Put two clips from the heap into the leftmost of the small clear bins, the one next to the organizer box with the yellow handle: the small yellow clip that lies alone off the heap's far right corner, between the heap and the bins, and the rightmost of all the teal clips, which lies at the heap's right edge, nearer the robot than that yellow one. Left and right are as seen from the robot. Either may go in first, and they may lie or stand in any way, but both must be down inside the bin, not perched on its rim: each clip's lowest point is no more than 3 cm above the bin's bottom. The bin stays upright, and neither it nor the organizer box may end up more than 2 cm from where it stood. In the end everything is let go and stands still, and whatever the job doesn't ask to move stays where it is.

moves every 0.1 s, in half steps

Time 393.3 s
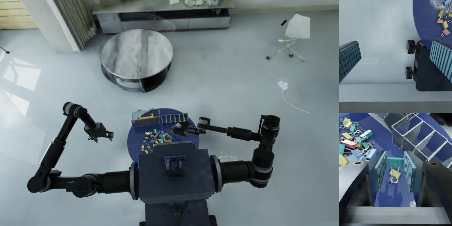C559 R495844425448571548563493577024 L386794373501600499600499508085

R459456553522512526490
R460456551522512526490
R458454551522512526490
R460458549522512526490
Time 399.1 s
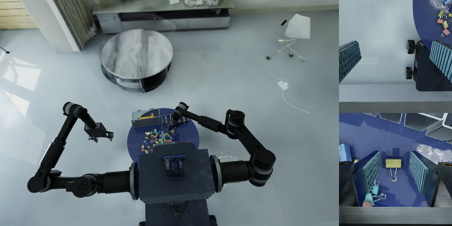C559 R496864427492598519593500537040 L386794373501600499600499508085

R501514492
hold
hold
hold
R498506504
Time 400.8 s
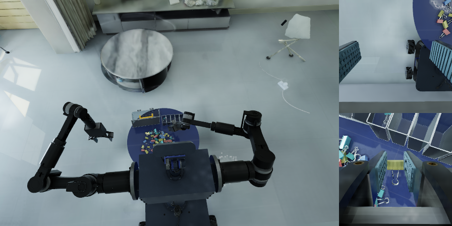C559 R493850428473584546589504545023 L386794373501600499600499508085

R489456515529492516490
R482464519529492516490
R478474522529492516490
R478478522531492517490
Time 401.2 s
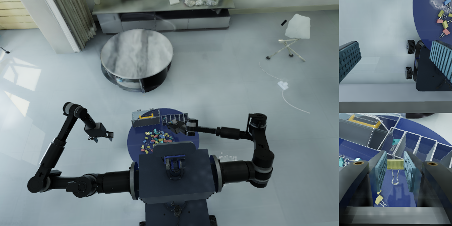C559 R489843433460568561586505551023 L386794373501600499600499508085

R478478520531492515490
R476478520529492514490
R476478522529492516490
R478480520531492517490
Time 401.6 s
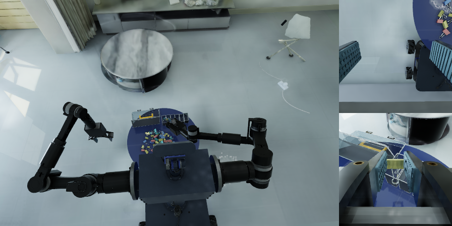C559 R484837438449548571582504556023 L386794373501600499600499508085

R478482518531492515490
R483486513529492514490
R487490509529492514490
R492496501517494507490
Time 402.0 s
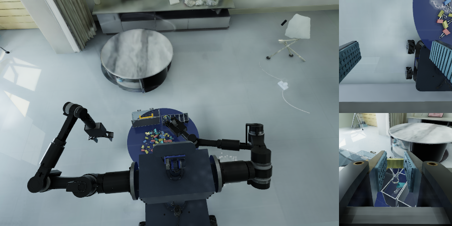C559 R482834441442527577580501560023 L386794373501600499600499508085

R496502498506496501490
hold
hold
hold
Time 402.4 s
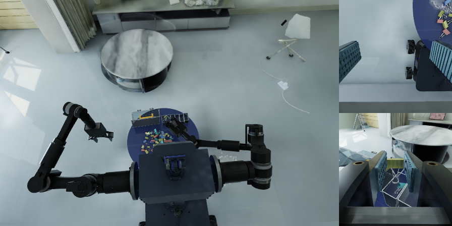C559 R481835441441526576579501561023 L386794373501600499600499508085

hold
R498510504
R493534515500502500490
R488560523
R484574519
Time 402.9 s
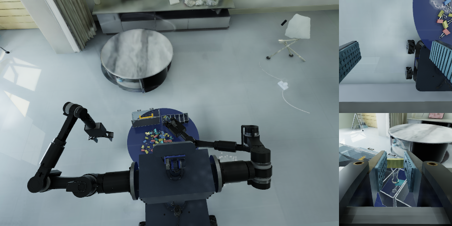C559 R480843445441526577580501560023 L386794373501600499600499508085

R483572511
R486548501
R492518497
R498504500
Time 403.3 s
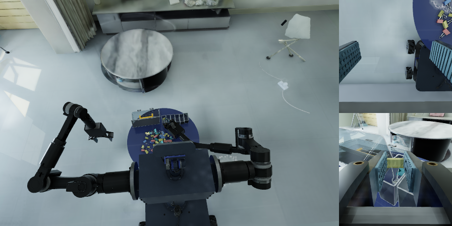C559 R478851446441526577580500561023 L386794373501600499600499508085

hold
hold
hold
R500500500500500498514
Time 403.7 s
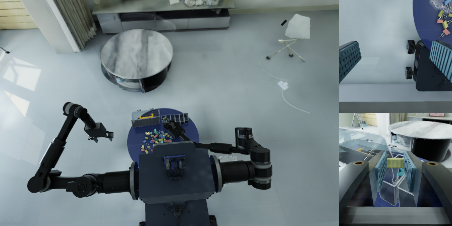C559 R478851446441526577580500561023 L386794373501600499600499508085

R500500500500500498509
R500500500500500500507
hold
R505486492
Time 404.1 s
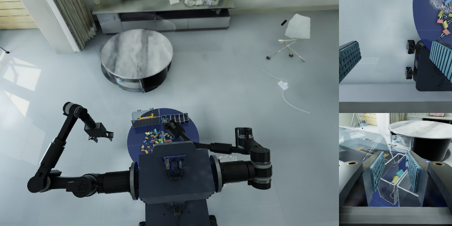C559 R478851445441526577579500561030 L386794373501600499600499508085

R509474487
R527458466498500500512
R542442449500500500512
R553440440500502502509
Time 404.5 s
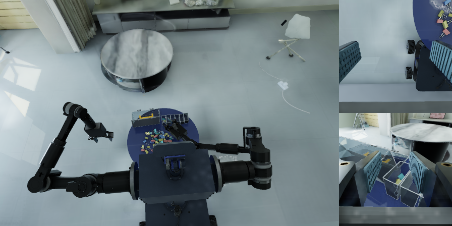C559 R483840437441525576579500561039 L386794373501600499600499508085

R555444438
R535470465
R513494491
hold
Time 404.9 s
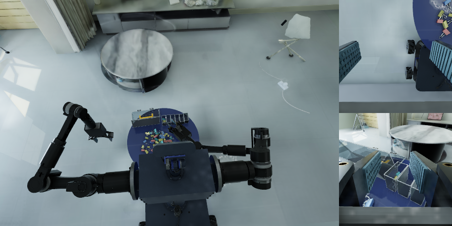C559 R489835431441525577580501561040 L386794373501600499600499508085

hold
hold
hold
hold
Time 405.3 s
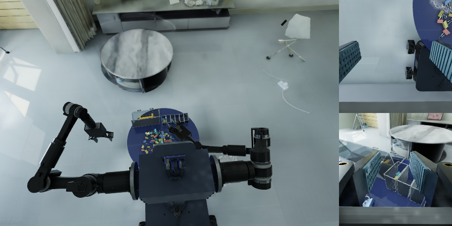C559 R489835431441525577580500561040 L386794373501600499600499508085

hold
hold
hold
hold
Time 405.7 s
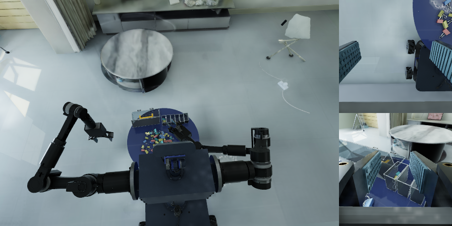C559 R489835431441525577580500561040 L386794373501600499600499508085

hold
hold
hold
hold
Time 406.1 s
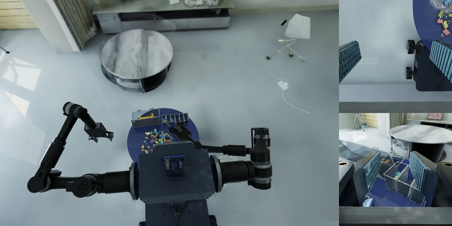C559 R489835431441526577580500561040 L386794373501600499600499508085

done
